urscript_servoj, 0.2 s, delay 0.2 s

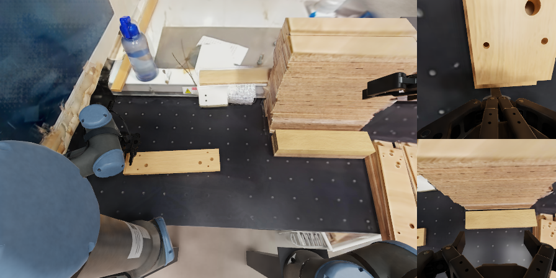R joints -73 -55 -112 -76 81 15, 379 -364 423, 48 -2 -87, -1 -100 1, 88. L joints -63 -92 -142 -33 98 114, 367 384 23, -1 16 -99, -100 -4 0, 0. Camera 78 4 742, 48 4 -87, 5 -100 -1
servoj([-1.2696, -0.9529, -1.9468, -1.3305, 1.4164, 0.2580]) # right
rq_move(0) # right
servoj([-1.0992, -1.5981, -2.4706, -0.5769, 1.7124, 1.9937]) # left
rq_move(255) # left

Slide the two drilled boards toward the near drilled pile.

servoj([-1.1253, -1.6247, -2.4192, -0.6319, 1.6447, 2.0105]) # left
